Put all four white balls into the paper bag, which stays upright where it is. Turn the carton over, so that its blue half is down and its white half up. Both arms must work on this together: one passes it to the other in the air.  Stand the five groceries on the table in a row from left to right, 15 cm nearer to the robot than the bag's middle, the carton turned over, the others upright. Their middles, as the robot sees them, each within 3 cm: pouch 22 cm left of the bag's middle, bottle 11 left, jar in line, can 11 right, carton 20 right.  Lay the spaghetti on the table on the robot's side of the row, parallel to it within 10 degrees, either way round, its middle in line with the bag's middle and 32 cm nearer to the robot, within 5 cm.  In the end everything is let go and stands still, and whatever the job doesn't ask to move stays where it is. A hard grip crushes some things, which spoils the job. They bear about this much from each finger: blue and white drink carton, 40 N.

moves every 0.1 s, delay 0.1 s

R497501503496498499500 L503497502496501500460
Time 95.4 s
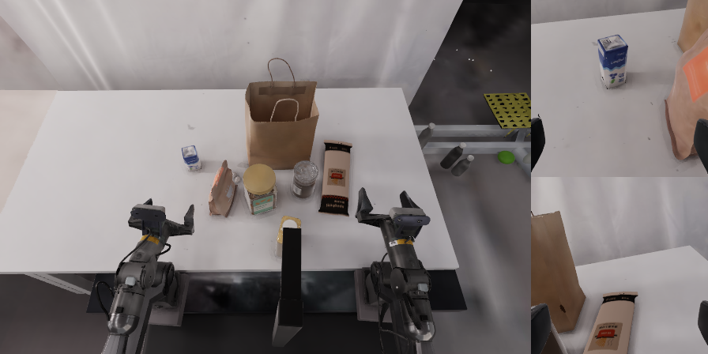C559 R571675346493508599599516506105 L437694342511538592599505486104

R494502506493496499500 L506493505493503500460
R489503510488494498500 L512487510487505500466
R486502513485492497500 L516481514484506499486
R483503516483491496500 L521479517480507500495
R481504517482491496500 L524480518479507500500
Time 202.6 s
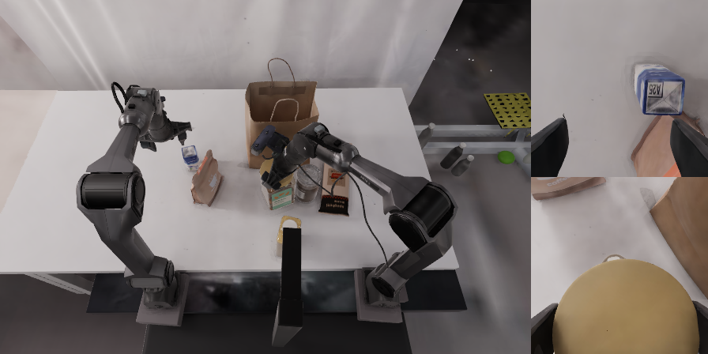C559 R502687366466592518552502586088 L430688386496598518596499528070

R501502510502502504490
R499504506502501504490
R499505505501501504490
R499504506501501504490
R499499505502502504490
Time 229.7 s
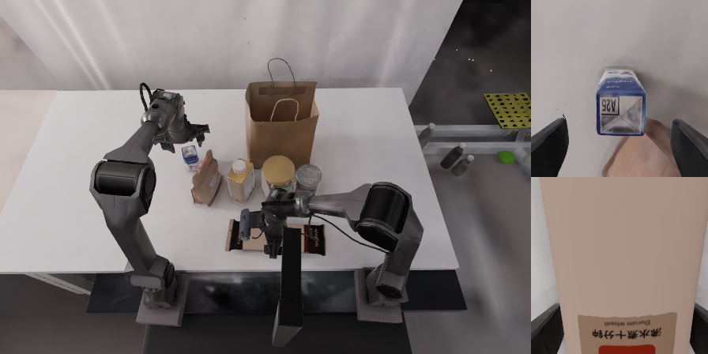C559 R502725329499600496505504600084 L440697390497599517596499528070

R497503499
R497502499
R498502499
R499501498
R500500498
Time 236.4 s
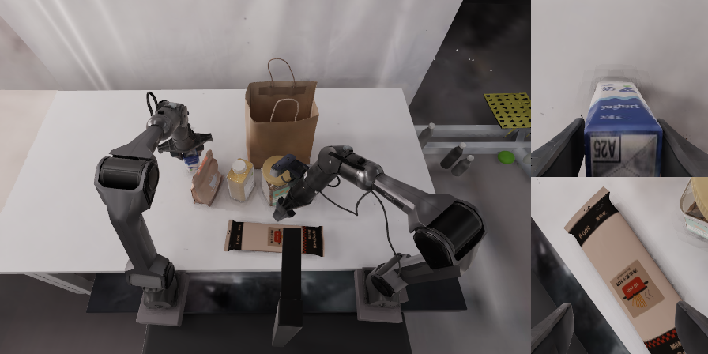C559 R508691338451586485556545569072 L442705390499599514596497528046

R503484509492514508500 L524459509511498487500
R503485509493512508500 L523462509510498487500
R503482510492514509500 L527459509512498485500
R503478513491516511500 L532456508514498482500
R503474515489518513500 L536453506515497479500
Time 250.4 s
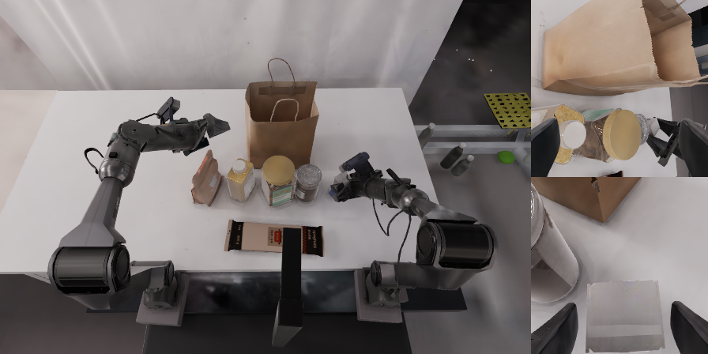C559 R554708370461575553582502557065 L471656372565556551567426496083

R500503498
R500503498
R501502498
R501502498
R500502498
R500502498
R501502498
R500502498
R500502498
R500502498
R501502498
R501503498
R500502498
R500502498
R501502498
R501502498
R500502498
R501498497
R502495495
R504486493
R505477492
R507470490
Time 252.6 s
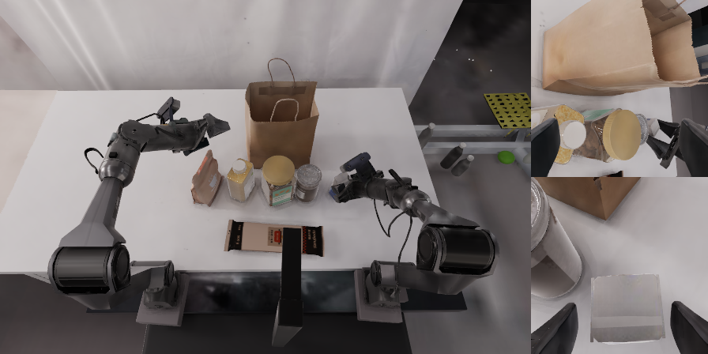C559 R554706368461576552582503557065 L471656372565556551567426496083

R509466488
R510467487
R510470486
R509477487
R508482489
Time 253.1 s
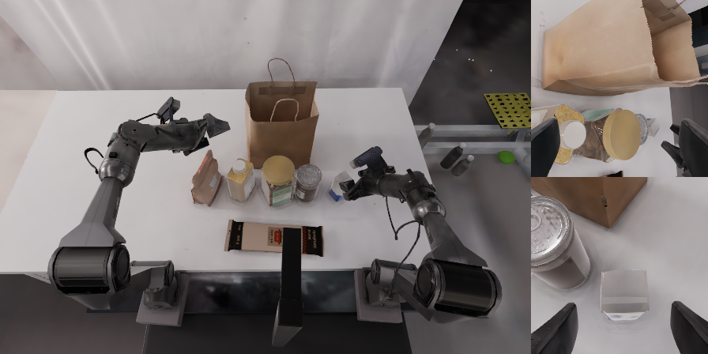C559 R557693364460575552581503558065 L471656372565556551567426496083

R505489493
R504493497
R503496500
R503497501
R503497501
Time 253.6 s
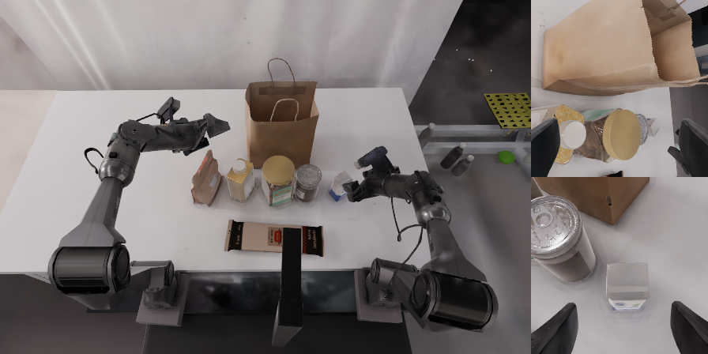C559 R558690361460576551581504558065 L471656372565556551567426496083

R503497501
R503497501
R503497501
R503497501
R502497501
R501498501
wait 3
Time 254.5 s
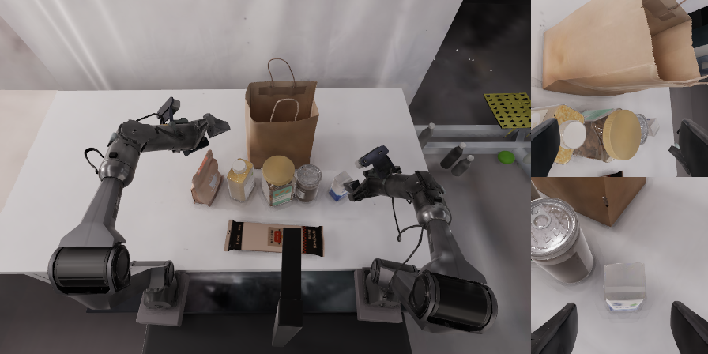C559 R558690361460576552582503558065 L471656372565556551567426496083

hold
hold
hold
hold
hold
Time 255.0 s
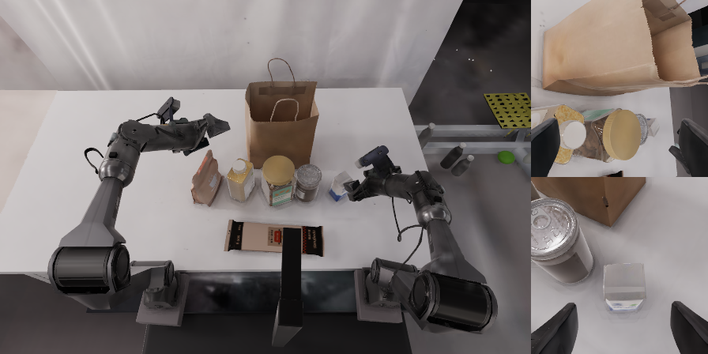C559 R558690361460576552582503558065 L471656372565556551567426496083

hold
hold
hold
hold
hold
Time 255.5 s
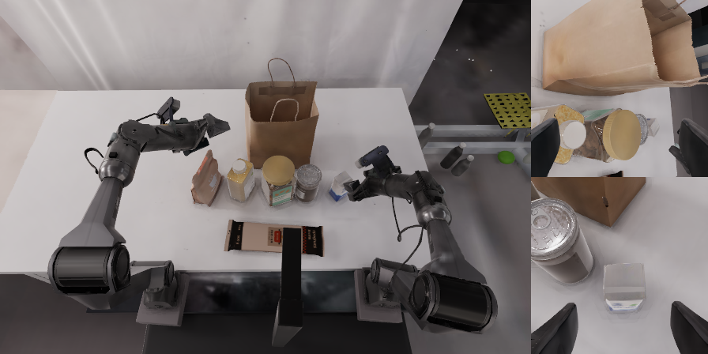C559 R558690361460576552582503558065 L471656372565556551567426496083

done
